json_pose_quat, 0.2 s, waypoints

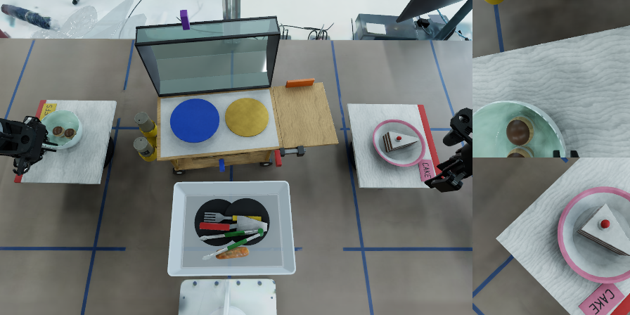R 344 -516 212, 0 0 -100, 68 -73 0, 56. L 467 481 153, 24 -5 -97, -95 17 -24, 14. Camera 177 -26 811, 35 -1 -94, -2 -100 0
{"right": {"position": [0.344, -0.516, 0.212], "rotation": [0.001, 0.931, 0.365, 0.000], "gripper": 0.056}, "left": {"position": [0.467, 0.481, 0.153], "rotation": [0.077, -0.635, 0.762, -0.096], "gripper": 0.014}}

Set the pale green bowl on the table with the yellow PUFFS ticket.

{"right": {"position": [0.344, -0.516, 0.211]}, "left": {"position": [0.467, 0.480, 0.155], "rotation": [0.076, -0.635, 0.763, -0.096], "gripper": 0.022}}
